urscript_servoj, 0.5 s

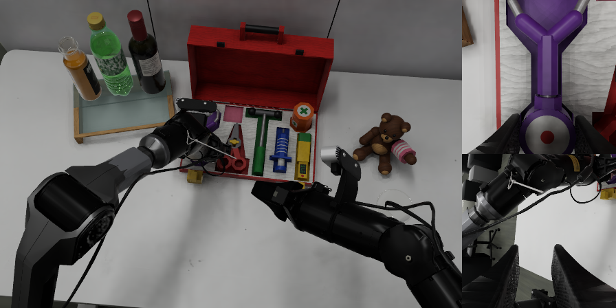R joints 30 67 -55 48 37 10, 245 -48 319, 43 78 -45, 10 -54 -83, 24. L joints -32 125 -89 14 43 -37, 429 91 41, 28 -1 -96, -4 -100 0, 38. Camera 4 -22 954, 42 4 -91, 10 -99 0
servoj([0.5248, 1.1638, -0.9550, 0.8386, 0.6405, 0.1685]) # right
rq_move(194) # right
servoj([-0.5663, 2.1730, -1.5502, 0.2527, 0.7469, -0.6483]) # left
rq_move(158) # left

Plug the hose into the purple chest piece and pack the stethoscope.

servoj([-0.5682, 2.1878, -1.5415, 0.2637, 0.7300, -0.6711]) # left
rq_move(255) # left
